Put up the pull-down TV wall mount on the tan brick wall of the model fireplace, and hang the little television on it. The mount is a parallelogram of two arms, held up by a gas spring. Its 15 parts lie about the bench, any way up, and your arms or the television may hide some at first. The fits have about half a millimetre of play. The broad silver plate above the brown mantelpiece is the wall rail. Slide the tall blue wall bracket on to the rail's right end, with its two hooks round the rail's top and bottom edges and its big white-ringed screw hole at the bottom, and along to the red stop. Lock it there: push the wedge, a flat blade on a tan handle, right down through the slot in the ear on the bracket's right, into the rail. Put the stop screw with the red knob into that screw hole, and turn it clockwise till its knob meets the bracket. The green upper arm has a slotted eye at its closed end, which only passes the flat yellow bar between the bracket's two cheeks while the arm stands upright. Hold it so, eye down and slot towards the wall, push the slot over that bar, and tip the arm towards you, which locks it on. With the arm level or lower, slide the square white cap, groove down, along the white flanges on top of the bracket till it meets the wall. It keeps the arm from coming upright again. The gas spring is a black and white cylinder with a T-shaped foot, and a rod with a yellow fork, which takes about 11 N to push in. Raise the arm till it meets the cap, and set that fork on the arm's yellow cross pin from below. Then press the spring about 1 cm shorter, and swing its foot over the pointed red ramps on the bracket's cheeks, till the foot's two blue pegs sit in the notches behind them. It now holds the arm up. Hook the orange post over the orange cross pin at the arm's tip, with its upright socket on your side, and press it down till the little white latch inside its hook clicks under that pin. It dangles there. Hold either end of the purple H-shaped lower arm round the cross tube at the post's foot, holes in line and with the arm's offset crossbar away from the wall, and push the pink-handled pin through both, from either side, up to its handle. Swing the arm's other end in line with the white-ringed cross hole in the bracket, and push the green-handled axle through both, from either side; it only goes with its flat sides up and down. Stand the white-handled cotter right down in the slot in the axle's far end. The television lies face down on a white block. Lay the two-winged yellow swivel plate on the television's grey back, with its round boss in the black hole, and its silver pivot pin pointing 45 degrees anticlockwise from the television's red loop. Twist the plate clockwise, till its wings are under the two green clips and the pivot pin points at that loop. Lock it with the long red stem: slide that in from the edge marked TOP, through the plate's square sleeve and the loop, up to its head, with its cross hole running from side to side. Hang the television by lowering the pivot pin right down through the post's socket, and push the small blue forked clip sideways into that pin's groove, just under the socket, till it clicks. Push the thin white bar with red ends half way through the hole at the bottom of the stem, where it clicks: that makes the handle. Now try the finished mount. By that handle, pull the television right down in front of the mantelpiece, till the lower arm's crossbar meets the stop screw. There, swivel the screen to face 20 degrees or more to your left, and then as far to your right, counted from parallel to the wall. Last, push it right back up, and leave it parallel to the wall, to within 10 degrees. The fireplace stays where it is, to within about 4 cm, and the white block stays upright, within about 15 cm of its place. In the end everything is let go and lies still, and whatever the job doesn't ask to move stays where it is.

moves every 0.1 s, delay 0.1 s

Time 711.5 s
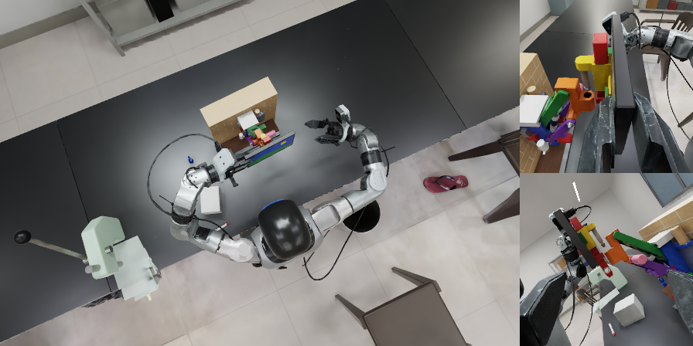C578 R539727334405468495476560576082e590736293 L492709308585525547549499413012e444724258

L499505502
L500506501
L500507500
L501508500
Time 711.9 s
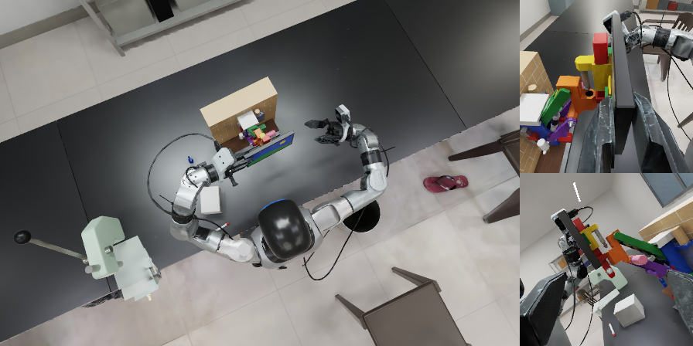C578 R539727334405468495476560576082e590736293 L492710309585525547549498413012e443725258

L501507499
L501505498
L501505498
L501506499
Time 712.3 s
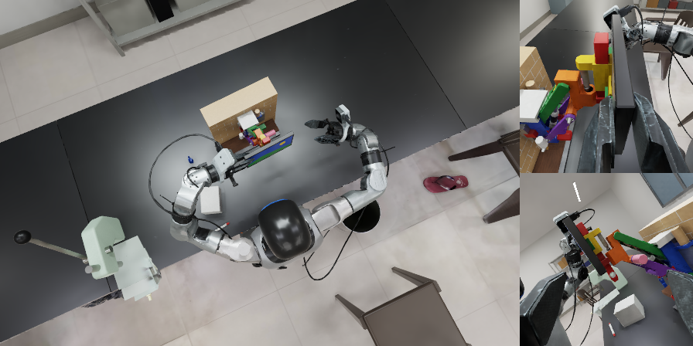C578 R539727334405468495476560576081e590736293 L492712309584525547549498413012e443726258

L501506499
L500507499
L500507499
L500508499
